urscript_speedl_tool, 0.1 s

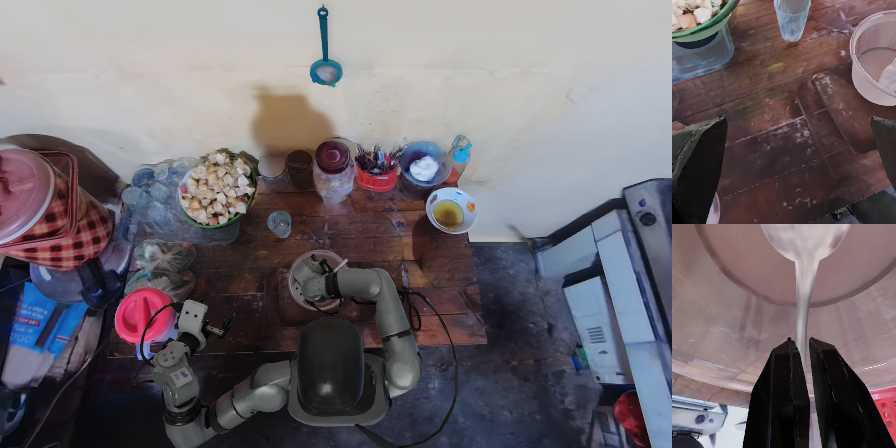R -26 1016 267, 32 92 22, -63 2 78, 6. L -291 865 145, 25 60 76, 95 1 -32, 80. Camera 1114, -1 92 38, 100 1 0

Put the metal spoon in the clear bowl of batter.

speedl(in_tool([-0.003, 0.000, -0.007, 0.00, 0.00, 0.00]), a=5) # right
rq_move(171) # right
speedl(in_tool([0.000, 0.000, 0.000, 0.00, 0.00, 0.00]), a=5) # left
rq_move(0) # left
